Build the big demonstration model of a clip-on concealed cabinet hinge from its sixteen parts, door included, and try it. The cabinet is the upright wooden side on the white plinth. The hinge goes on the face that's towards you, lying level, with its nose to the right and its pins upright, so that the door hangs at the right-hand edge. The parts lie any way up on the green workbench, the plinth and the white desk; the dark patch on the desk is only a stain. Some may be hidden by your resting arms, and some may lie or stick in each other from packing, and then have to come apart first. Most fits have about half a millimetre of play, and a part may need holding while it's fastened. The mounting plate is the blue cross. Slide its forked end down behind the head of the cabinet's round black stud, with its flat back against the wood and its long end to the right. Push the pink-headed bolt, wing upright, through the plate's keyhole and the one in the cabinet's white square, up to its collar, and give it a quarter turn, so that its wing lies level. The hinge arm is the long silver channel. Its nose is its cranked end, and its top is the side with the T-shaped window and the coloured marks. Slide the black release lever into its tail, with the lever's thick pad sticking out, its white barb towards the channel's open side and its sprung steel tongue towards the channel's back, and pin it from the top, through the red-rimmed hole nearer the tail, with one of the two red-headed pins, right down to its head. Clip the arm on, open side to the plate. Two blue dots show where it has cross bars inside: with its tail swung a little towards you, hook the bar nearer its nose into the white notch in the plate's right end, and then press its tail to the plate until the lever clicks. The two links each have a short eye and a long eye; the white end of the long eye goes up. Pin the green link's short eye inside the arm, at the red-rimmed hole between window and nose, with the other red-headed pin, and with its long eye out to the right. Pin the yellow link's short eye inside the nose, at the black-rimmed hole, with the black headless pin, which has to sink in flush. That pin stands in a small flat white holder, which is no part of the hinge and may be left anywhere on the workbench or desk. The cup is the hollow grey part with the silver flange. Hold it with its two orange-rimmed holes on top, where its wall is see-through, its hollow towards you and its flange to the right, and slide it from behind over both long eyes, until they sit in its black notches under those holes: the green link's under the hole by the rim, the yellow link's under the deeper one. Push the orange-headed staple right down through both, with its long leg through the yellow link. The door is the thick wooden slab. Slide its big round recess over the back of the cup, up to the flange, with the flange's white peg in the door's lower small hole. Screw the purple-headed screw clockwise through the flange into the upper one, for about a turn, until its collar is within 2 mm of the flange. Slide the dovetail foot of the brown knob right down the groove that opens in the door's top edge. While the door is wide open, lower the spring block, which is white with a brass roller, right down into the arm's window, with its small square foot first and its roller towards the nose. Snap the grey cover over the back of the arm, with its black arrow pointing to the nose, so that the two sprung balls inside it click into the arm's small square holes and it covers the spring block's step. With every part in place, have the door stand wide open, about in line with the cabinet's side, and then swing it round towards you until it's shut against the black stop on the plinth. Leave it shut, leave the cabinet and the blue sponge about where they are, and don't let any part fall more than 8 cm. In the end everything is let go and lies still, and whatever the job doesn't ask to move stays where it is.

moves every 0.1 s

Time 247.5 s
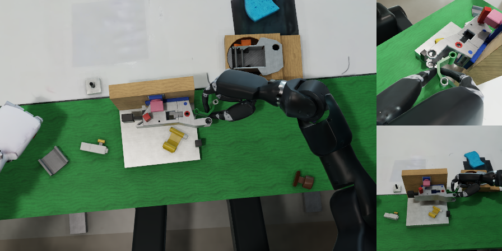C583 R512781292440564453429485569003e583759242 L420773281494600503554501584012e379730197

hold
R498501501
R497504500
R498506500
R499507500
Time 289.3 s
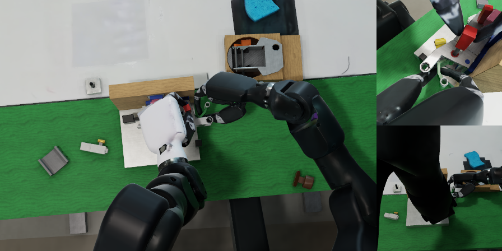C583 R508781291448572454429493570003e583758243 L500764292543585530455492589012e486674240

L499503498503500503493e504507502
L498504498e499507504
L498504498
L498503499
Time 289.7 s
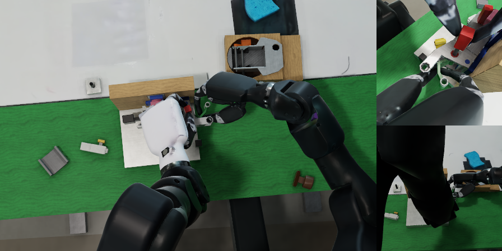C583 R508781291448572454429493570003e583758243 L500764292541585532455489589012e487675240

L498503500
L498503500
L498503500
L497503500
L497502499
L498500498
L498498497
L499498497
L499499497
L499500497
L498500497
L498500497
L498500497
L498500497
L498500497
R500500500500501500521 L499500498
R500500500500501500521 L499500498
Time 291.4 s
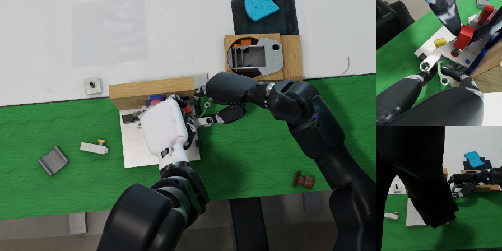C583 R508781291448572454428493570009e583758243 L500764291541585531455489589012e487675240

R500501500500500500512
hold
hold
hold
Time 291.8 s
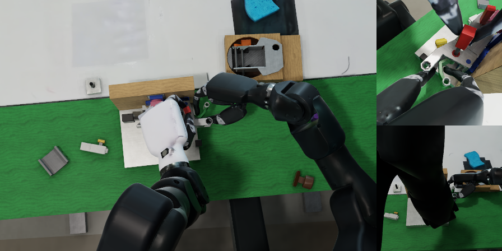C583 R508781290448572454428493569014e583758243 L500764291541586531455489589012e487675240

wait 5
R501500503
R503499505
R500500500
R500500500
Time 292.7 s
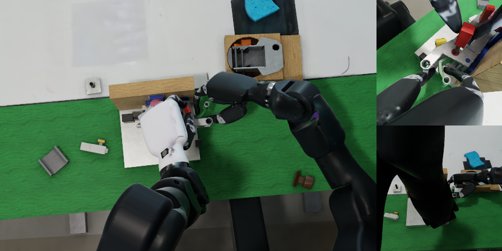C583 R508782291448571453428493569014e583757243 L500764291541586531455489589012e487675240

hold
hold
R502499503
R504498506
R504499506
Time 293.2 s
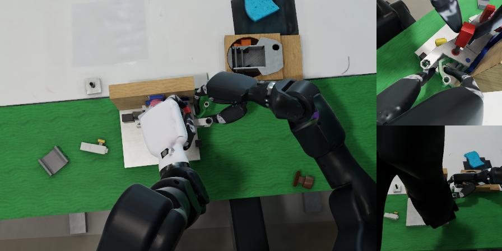C583 R509782291448571453428493569014e583757243 L500764291541586531455489589012e487674240

R506498508
R506498508
R506498508
R505496507
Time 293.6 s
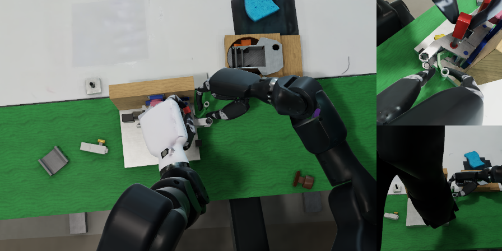C583 R510782293448572453428494570014e582756244 L500764291541586531455489589012e487674240

R506496507
R505496506
R505496505
R505496505
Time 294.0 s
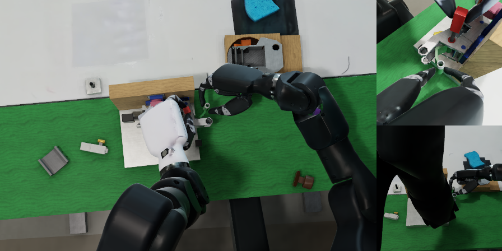C583 R511782296448572454429494570014e582755245 L500764291541586531455489589012e487674240

R504496505
R505495506
R506495506
R505496505
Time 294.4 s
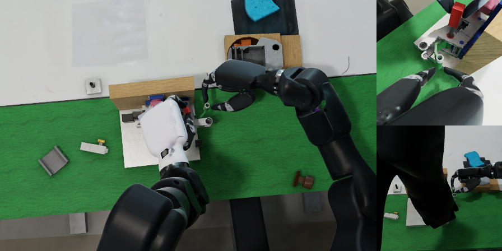C583 R513781298448572454429494570015e581753246 L500764291541586531455489589012e487674240

R504496505
R505496506
R505495505
R503495503
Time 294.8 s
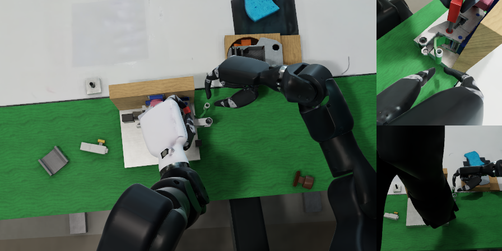C583 R514781299448572454429494570015e581751247 L500764291541586531455489589012e487674240

R502496501
R501497501
R501498500
R501498500
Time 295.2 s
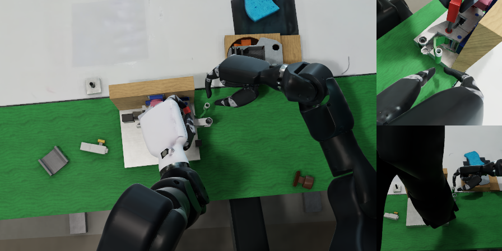C583 R515780300448572454429494570015e581751248 L500764291541586531455489589012e487675240

R501498500
R502498500
R501498500
R501497500
R501497500
R501498499
R501498499
R501498500
R501498500
R502498500
R501498499
R501498499
R502498500
R502498500
R501498500
R501498500
R501498500
R501498499
R501498499
R502498500
R502498500 L500503501
R501498500 L500506502
R501498499 L500506502
R501498499 L500507503
R502498500 L500507503
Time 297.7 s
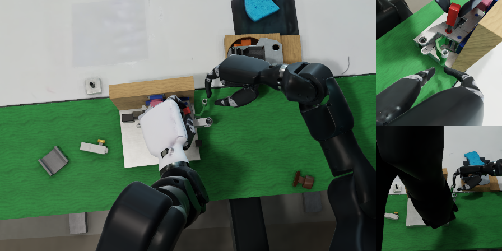C583 R515780300448572454429494570015e580751248 L500766291541586531455490589012e487676241

R502498500 L500506503
R501498500 L499503503
R501498500 L500500503
R502498500 L500500503
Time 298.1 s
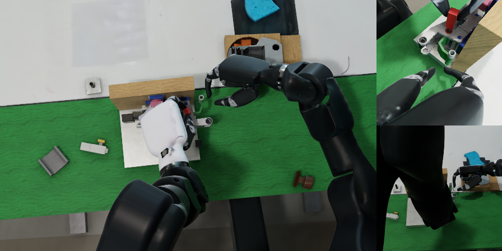C583 R515780300448572454429493570015e580751248 L500767291541586531455490589012e487677241

R501498499 L500499503
R501498499 L500499503
R502499500 L500499503
R502498500 L500499503
R502498500 L500499503
R502498500 L500499503
R501499500 L499500502
R501498500
R502498500
R501498499
R501498499 L500499502
R502498500
R502498500
R502498500
R501499500
hold
R502498500
R501498500
R501498499
R501498499
R501498500
R501498500
R502498500 L500502500
R501498500 L500505500
R501498499 L499507500
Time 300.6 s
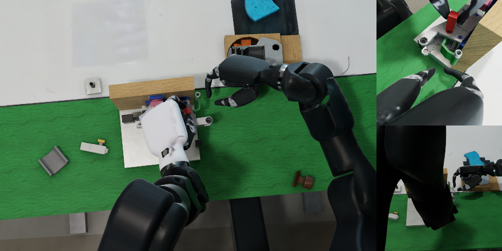C583 R515780300448572454429494570015e580751248 L500769291541586531455490589012e487678242

R501498499 L499507500
R502498500 L499507500
R502498500 L499508500
R502498500 L500500500
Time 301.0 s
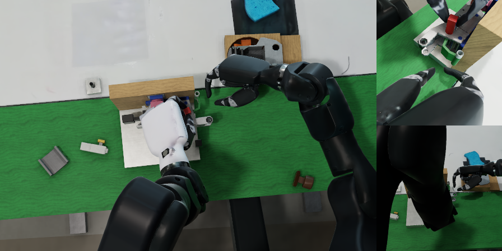C583 R515780300448572454429493570015e580751248 L500769292541586531455489589012e487680242

L500500500500500500493
L500500500
hold
L498502499501499498493
L497503498501499496493
L498504498498499496493
